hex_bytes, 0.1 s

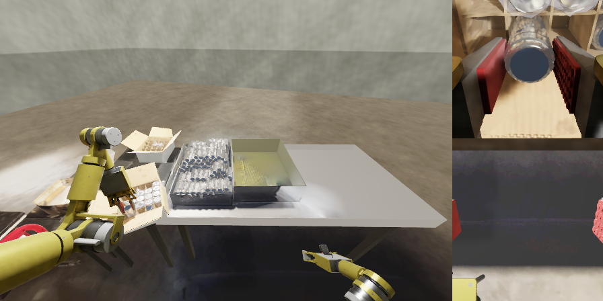R 419 839 316, 0 84 54, 100 0 -1, 83. L -443 615 412, 7 99 -14, 90 -1 43, 32. Base. Camera 760, 0 58 81, 100 0 0

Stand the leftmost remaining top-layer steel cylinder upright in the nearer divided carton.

8008008008008008000007FF7FF82E8017F97FEFFF800800800
